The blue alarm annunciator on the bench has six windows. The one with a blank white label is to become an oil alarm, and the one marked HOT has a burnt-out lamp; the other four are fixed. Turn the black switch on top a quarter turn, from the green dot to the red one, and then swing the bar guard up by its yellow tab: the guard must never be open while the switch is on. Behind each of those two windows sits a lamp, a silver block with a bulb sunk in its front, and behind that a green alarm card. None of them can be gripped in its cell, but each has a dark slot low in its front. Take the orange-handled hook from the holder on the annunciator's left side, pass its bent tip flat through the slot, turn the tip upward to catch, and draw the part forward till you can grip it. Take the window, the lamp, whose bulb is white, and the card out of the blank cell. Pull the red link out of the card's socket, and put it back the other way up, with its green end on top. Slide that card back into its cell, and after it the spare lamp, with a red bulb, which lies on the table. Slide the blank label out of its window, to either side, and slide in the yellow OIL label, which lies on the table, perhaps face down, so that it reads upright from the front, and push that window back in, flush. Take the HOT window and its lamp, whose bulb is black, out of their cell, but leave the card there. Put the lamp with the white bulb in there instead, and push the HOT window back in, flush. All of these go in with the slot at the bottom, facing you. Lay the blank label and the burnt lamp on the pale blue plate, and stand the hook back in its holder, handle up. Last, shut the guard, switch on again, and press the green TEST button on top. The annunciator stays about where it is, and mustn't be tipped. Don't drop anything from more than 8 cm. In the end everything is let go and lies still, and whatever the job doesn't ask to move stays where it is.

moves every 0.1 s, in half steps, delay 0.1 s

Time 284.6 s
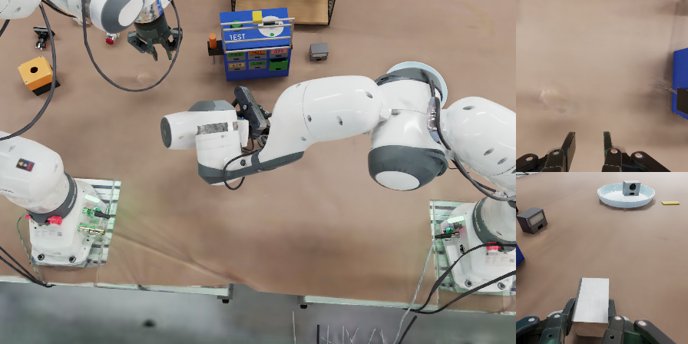C570 R513760379574558535542501409035e562661327 L436734414500600500599500510029e386599331

R494520504500498502540
R498516504500498502540
R498514502500498502534
R498512500500498502523
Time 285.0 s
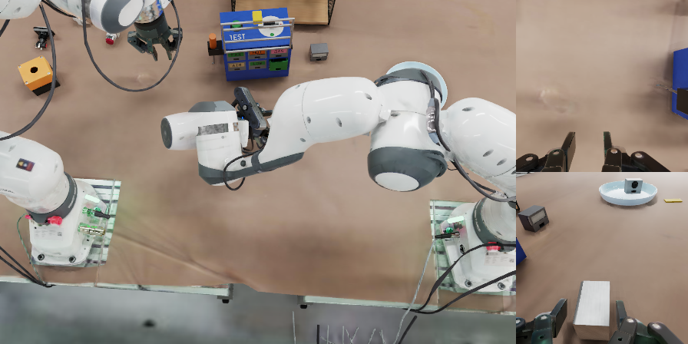C570 R512761380573558536543502410060e562661327 L436734414500600500599500510029e386599331

R500508498500498500511
hold
hold
hold
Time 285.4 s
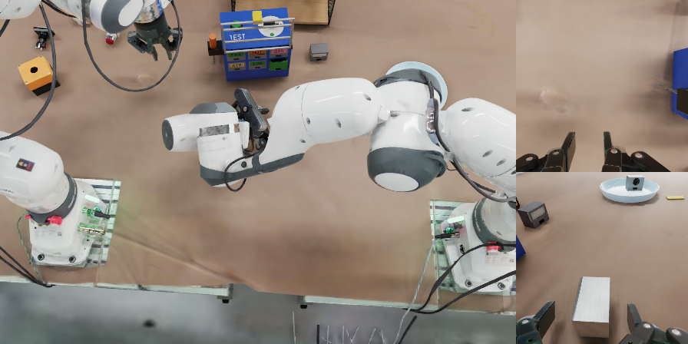C570 R512763380572559536544501410077e562661327 L436734414500600500599500510029e386599331

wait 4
R498494500
R496490500
R488472497
R479454491
R473438488498498502500
R471426484496494500500
R483434483490478503500e519420477
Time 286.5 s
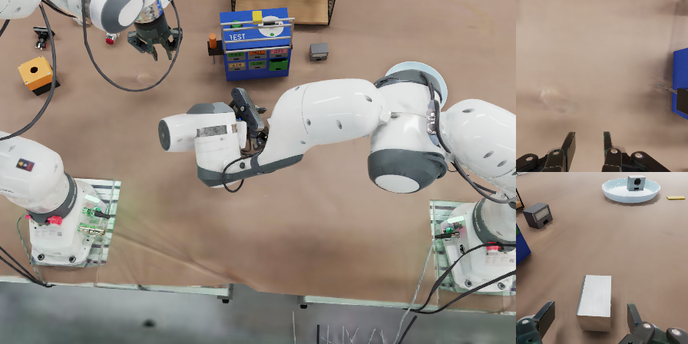C570 R509760379571560537545502411077e562660326 L436734414500600500599500510029e386599331

R495446484482462507500e537382480
R513462483477438511500
R535468482473420514500
R553466481475404511500
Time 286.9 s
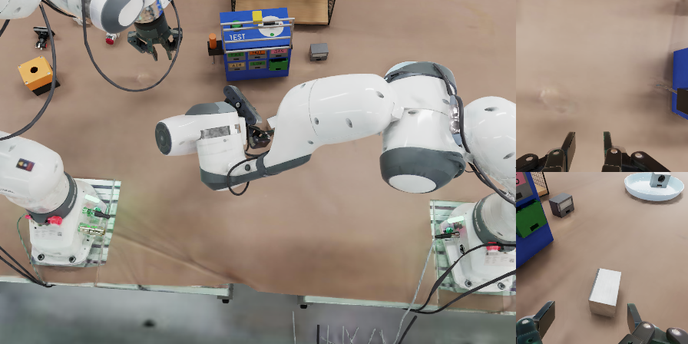C570 R503756378559567545562498422077e566649323 L436734414500600500599500510029e386599331

R564466472475396509500
R570468466480392507500
R568470464484390507500
R562474464494390506500
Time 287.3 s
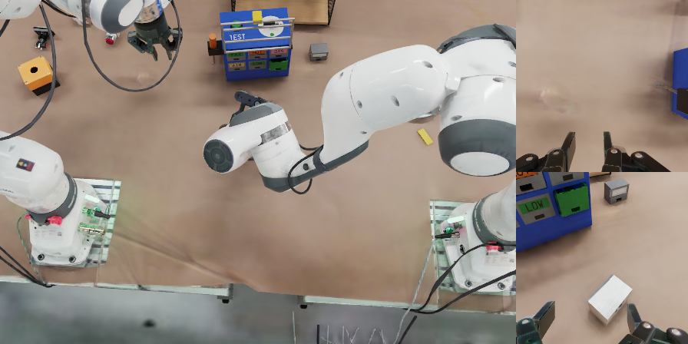C570 R506754377526575561593497463077e579626322 L436734414500600500599500510029e386599331

R554478467500390504500
R547486473506402504500
R537490478510414505500
R523492485510438505500
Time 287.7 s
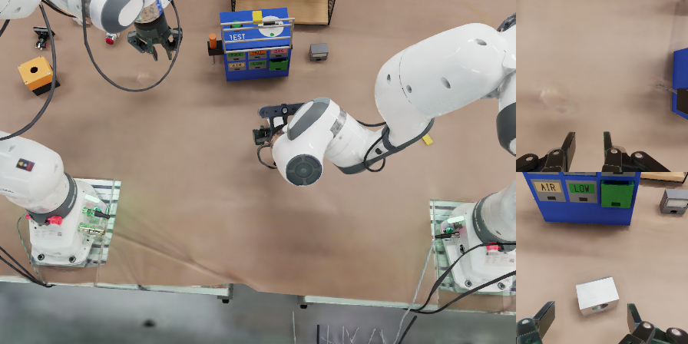C570 R513754373488575565598499519077e593614322 L436734414500600500599500510029e386599331

R509492489508458506500
R496486494506476506500
R486478499506488506500
R484476501504494506500
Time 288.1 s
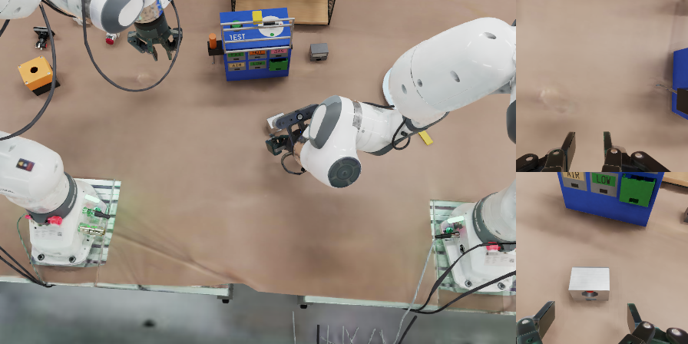C570 R517757372474574562592498540077e595612322 L436734414500600500599500510029e386599331

R484474503504496506500
R484474503504496506500
R484474503504496506500
R486476501502498506500
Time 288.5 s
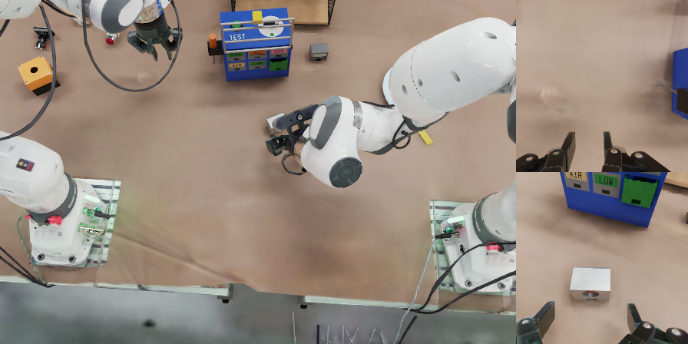C570 R516757372473574562591498541077e595612322 L436734414500600500599500510029e386599331

R490480501
R494488500
hold
R504502502
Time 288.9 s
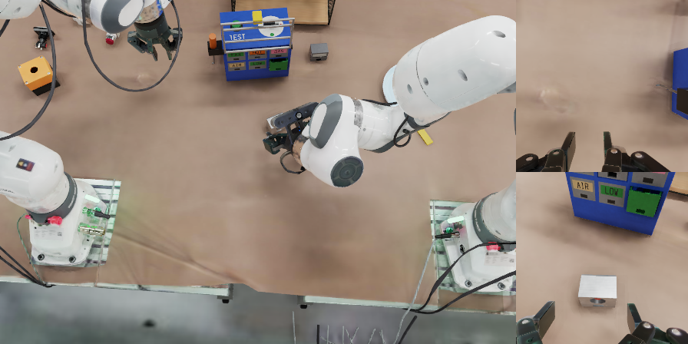C570 R514753371471572563591500543077e597611322 L436734414500600500599500510029e386599331

R506506502
R506506502
R504504502
hold
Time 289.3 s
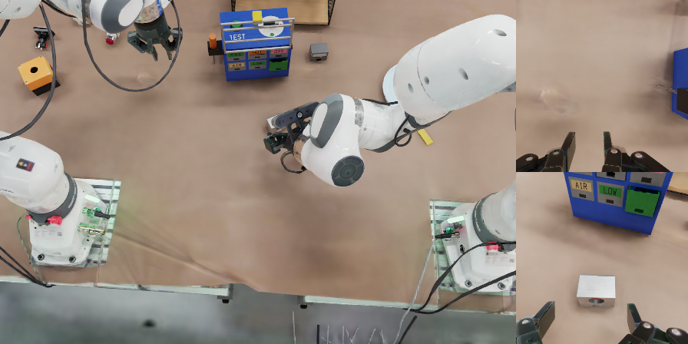C570 R515753372471572563591500542077e597611322 L436734414500600500599500510029e386599331

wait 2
R498508502
R498514504
R497526510
R495540516502502500500
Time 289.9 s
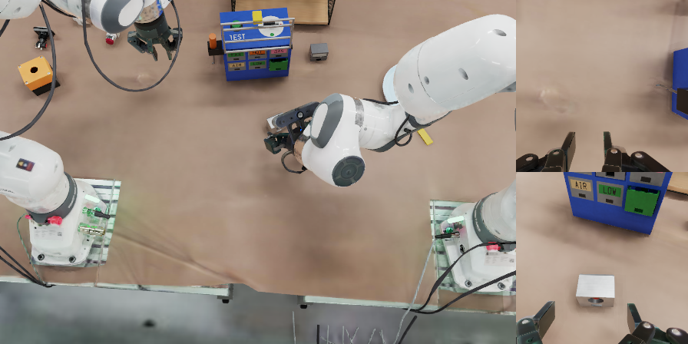C570 R515754372470572563591500542077e597611322 L436734414500600500599500510029e386599331

R491550523
R486556527
R477550525
R473544526
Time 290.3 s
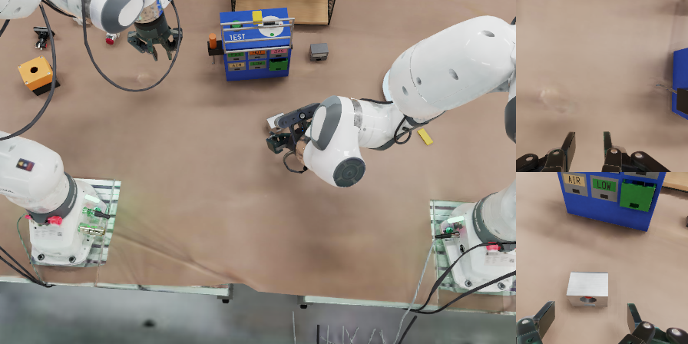C570 R516758374471572563591500541077e595613323 L436734414500600500599500510029e386599331

R473534520
R477526515e479524525
R479520509e483520521
R482516509
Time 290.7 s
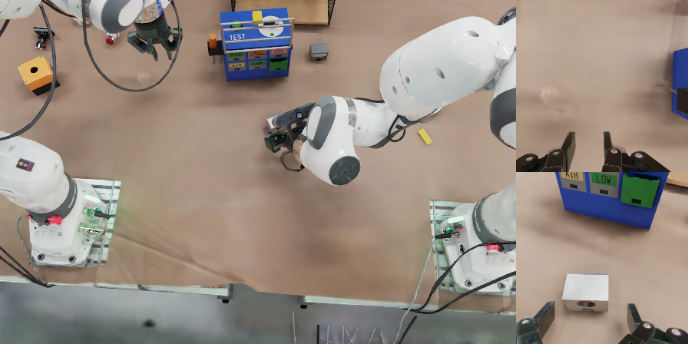C570 R515760376471572564591500541077e592615325 L436734414500600500599500510029e386599331

R484516509
R484516509
R484516505
R488514503
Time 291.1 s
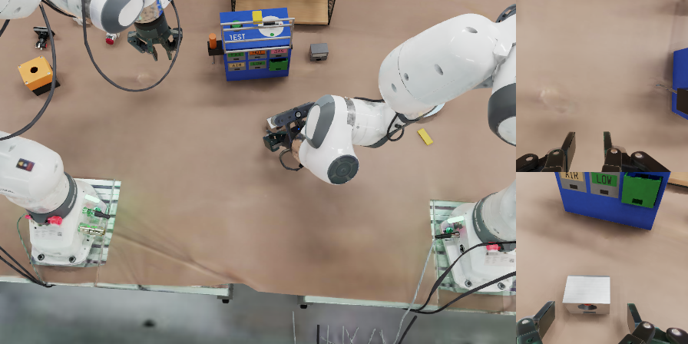C570 R514761376471572563591501541077e592616327 L436734414500600500599500510029e386599331

R494510502
hold
hold
R502494500
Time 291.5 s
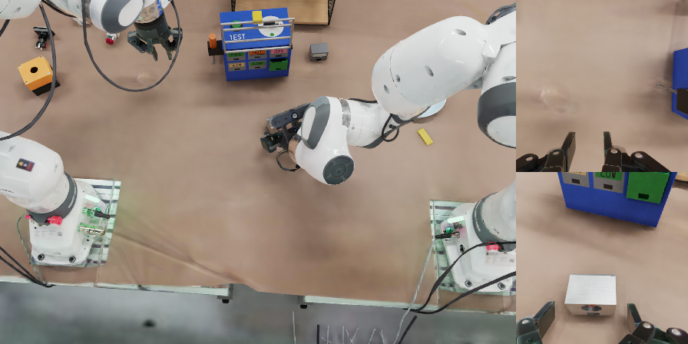C570 R513763377471572563591500541077e590618328 L436734414500600500599500510029e386599331

R504492500
R504492500
R504492500500500500460
R504492500500502500460
R504492500500502500460
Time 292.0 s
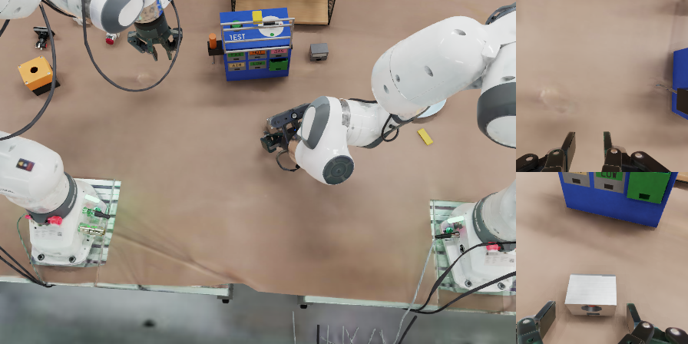C570 R513763377471572563591500541069e590618328 L436734414500600500599500510029e386599331

R504492500500502500460
R504492498500502500460
R504492500500502500460
R504492498500502500460
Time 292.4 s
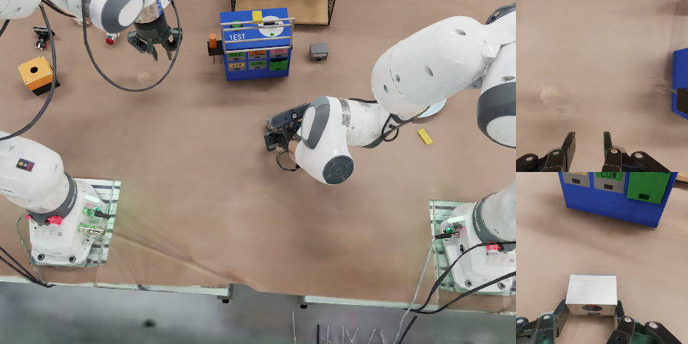C570 R513763377471572563591500541051e590618328 L436734414500600500599500510029e386599331

R504494498
R504494498
R504496498
R506498498
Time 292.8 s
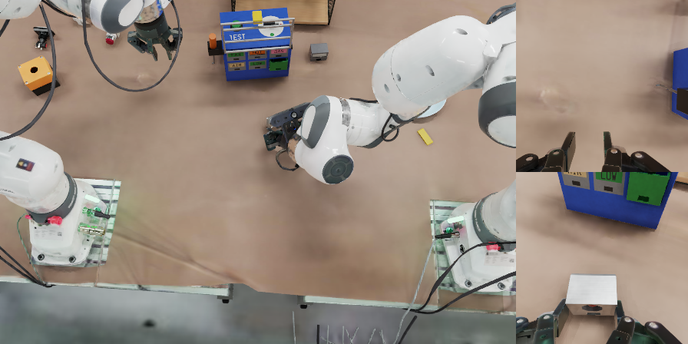C570 R512763377471572563591500541051e590617328 L436734414500600500599500510029e386599331

R506500498
R504500498
hold
hold
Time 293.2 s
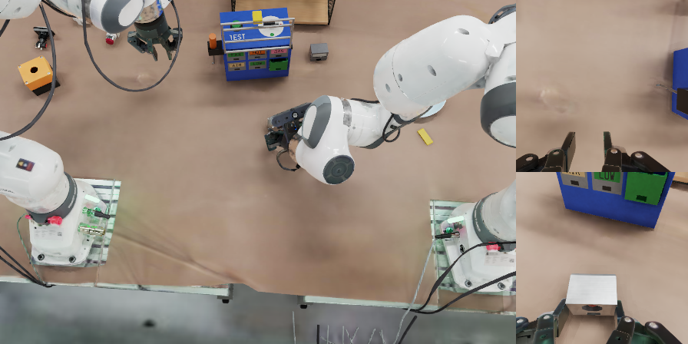C570 R513762377472572563591500541051e591617327 L436734414500600500599500510029e386599331

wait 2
R498494502
R498486502
R499468522500508500490
R502452542500516500490
R505440586500532500490
